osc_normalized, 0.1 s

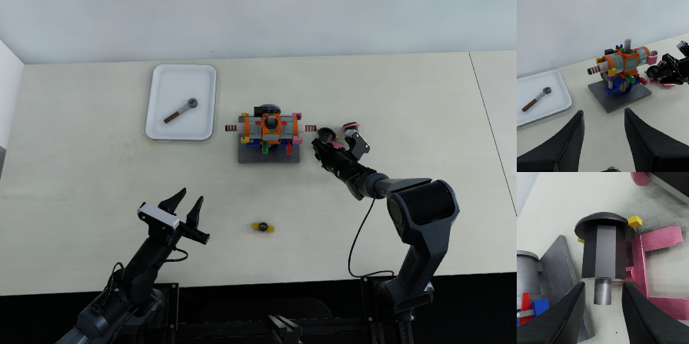R 402 -165 37, 69 26 -67, -39 -66 -65, 32. L 219 177 209, 86 -45 -23, -46 -89 1, 42. Camera -5 42 993, 34 -2 -94, -3 -100 1

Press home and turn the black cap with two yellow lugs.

[0.000, 0.000, 0.000, -0.004, 0.002, 0.002, 0.45, 0.000, 0.000, 0.000, 0.000, 0.000, 0.000, 0.16]
